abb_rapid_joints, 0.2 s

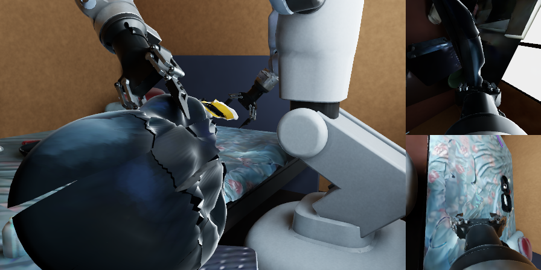R joints 55 58 -142 135 60 -20 51, 375 -167 172, 63 21 -75, 77 0 64, 101. L joints 66 39 30 -91 -8 -13 68, -25 760 341, -70 31 -65, -71 -22 67, 50. Camera -311 1142 433, 52 -83 -21, -85 -53 0
T_ROB_R: MoveAbsJ [54.7,57.9,-141.6,134.9,60.2,-19.7,51.0], vmax, fine, tool0;
T_ROB_R: g_MoveTo 101.4;
T_ROB_L: MoveAbsJ [66.1,38.7,29.6,-90.8,-8.3,-13.2,68.1], vmax, fine, tool0;
T_ROB_L: g_MoveTo 49.9;

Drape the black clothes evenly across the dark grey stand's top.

T_ROB_R: g_MoveTo 102.0;
T_ROB_L: MoveAbsJ [65.7,37.3,32.9,-86.7,-10.6,-14.1,68.7], vmax, fine, tool0;
T_ROB_L: g_MoveTo 10.5;
